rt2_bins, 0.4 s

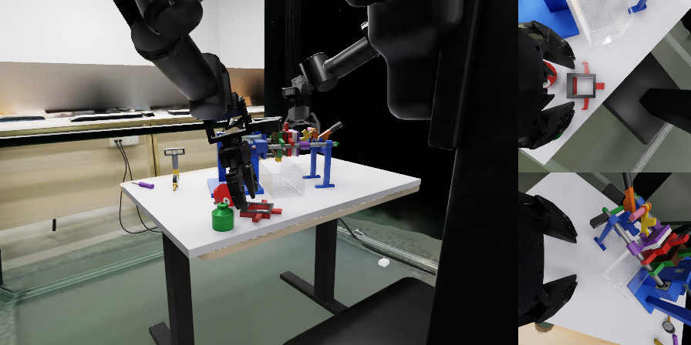R 474 -103 67, -34 29 -90, 85 49 -16, 76. L 238 266 14, -18 -19 -97, -69 72 -1, 79. Camera -407 690 313, 79 -55 -26, -57 -82 0

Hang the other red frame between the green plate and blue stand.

0 128 128 128 128 128 128 20 127 127 122 128 128 128 10
